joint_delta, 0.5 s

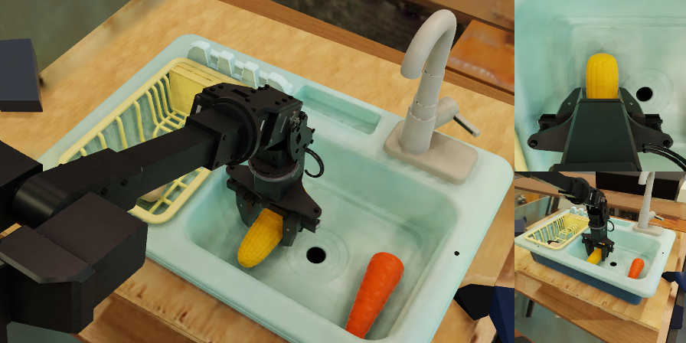R joints 2 16 12 2 59 0, 342 11 16, 3 1 -100, 2 -100 -1, 41. Camera 24 -186 556, 52 35 -78, 56 -83 0

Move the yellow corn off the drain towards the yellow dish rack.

R498452477499573505506
